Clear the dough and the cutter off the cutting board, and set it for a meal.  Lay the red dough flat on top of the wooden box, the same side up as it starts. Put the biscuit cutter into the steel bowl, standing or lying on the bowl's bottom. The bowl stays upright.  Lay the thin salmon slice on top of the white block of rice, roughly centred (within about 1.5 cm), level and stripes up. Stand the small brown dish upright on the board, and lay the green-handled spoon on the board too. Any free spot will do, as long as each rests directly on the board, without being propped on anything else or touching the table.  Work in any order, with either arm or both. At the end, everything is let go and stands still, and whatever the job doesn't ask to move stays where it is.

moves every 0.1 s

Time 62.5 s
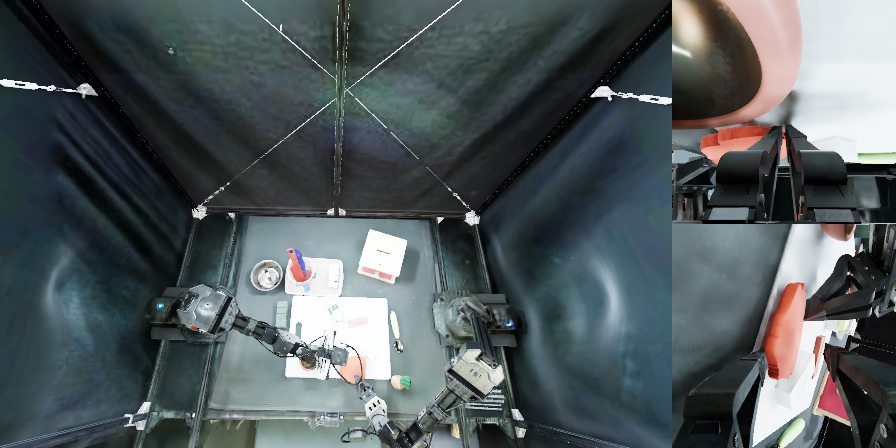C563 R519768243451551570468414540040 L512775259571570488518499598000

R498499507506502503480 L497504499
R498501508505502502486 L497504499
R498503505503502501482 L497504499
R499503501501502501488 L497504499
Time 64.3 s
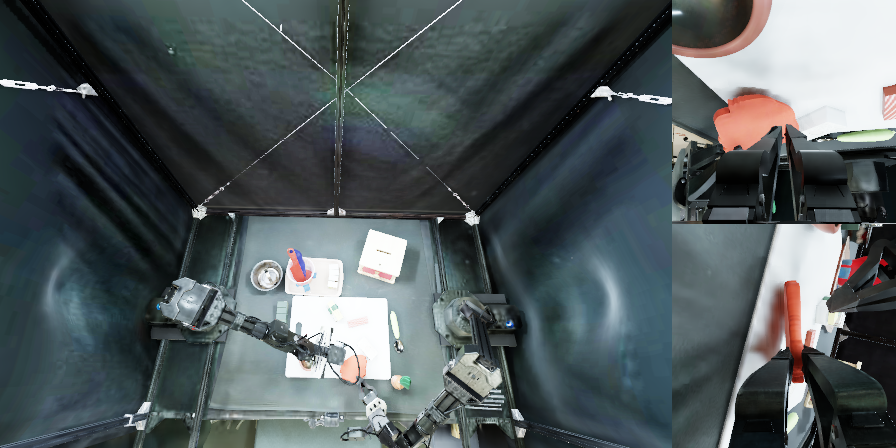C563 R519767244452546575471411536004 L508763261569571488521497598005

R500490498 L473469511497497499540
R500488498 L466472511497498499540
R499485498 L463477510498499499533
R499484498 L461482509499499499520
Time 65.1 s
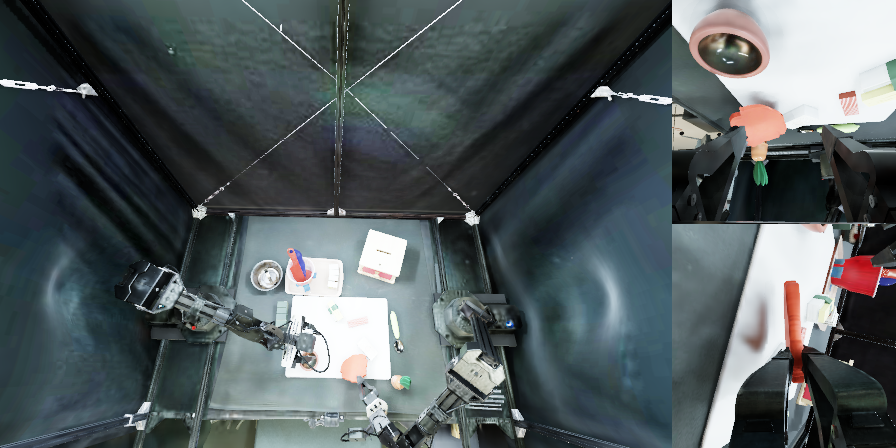C563 R520763244452546575471411535004 L485752268570571489517499598062

R499484499 L460488505
R499487499 L472492502
R499487499 L472493503
R499485499 L467493504
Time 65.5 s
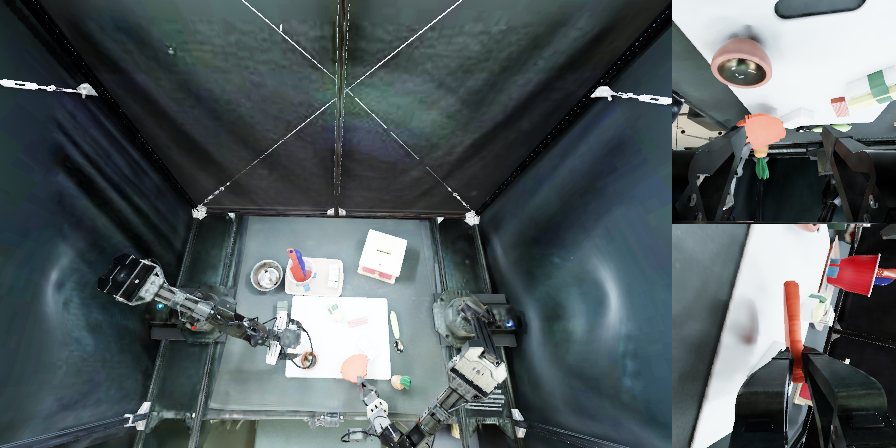C563 R520760244452546575471411535004 L474749270570570488517499599062

R498483499 L461490505
R498486499 L473494503
R498486499 L473496503
R499485499 L470496504
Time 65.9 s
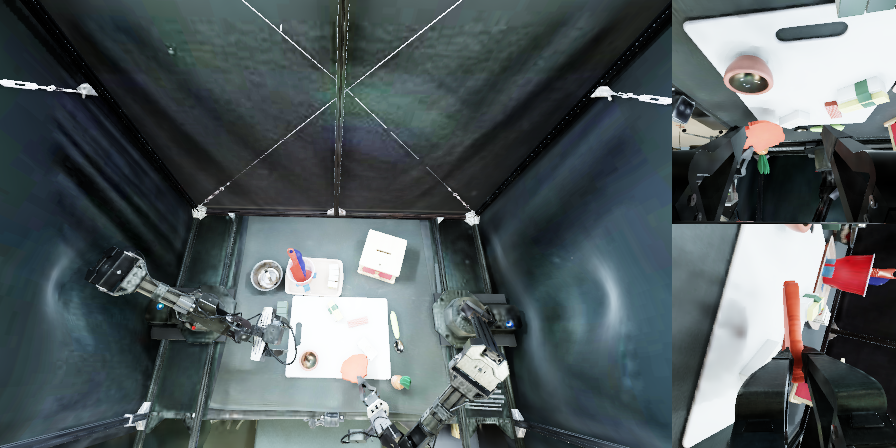C563 R519757244452546575470411535004 L464746272570570488517500599062

R499484499 L469495503
R499485499 L473497502
R499489499 L482500501
R499489499 L485500501
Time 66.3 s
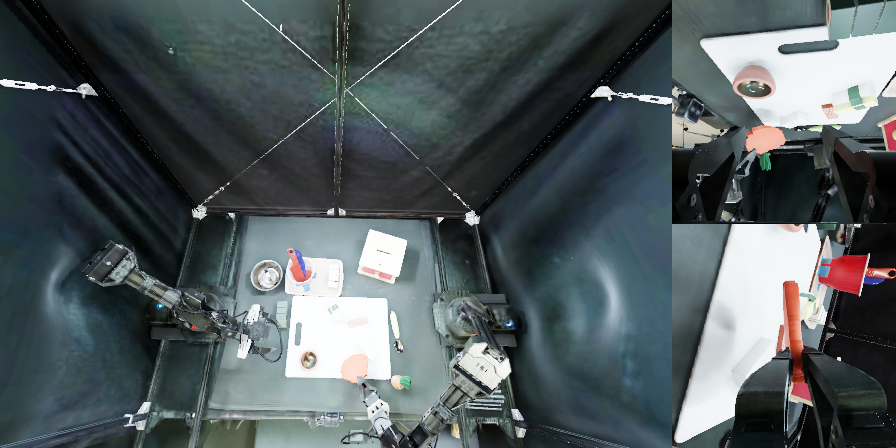C563 R519755244452546575471411535004 L456744273571570488517500599062

R499488499 L486500501
R499487499 L487500500
R499488499 L489501500
R499489499 L490502500
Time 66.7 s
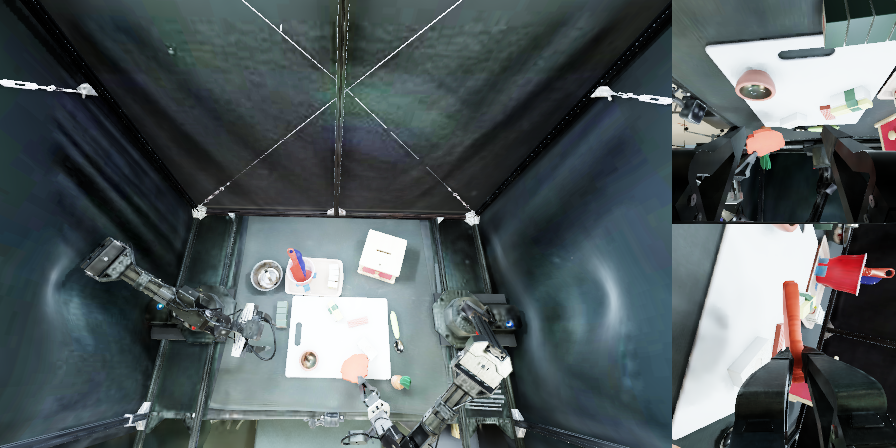C563 R519753244452546575471411535004 L452743274571570488517500599062

R499489499 L490501500
R498489499 L491501500
R498489499 L492501500
R499490500 L494503500
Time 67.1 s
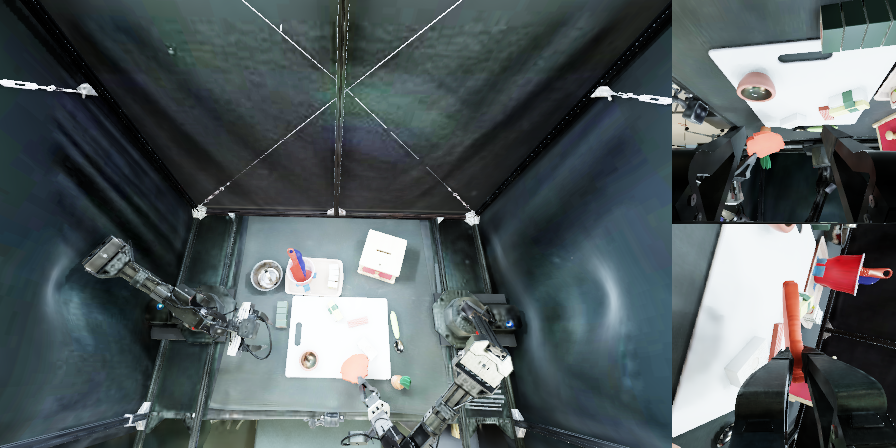C563 R519752244452546575470411535004 L449742275571570488517500599062

R499492500 L496503499
R499493500 L498504498
R499493500 L499503498
R499493500 L499503498
